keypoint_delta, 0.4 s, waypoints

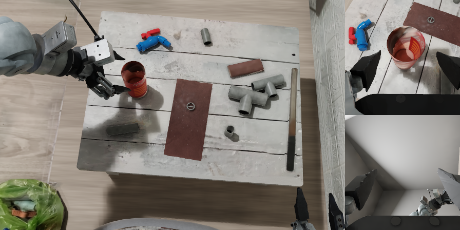R 253 718 82, -17 -28 94, -30 93 23, 85. L -111 863 375, 62 77 15, 23 1 -97, 79. Camera 1239, 0 95 30, 100 0 0

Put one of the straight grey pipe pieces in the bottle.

R500500500502496499499504501 L438500453521477490527482500
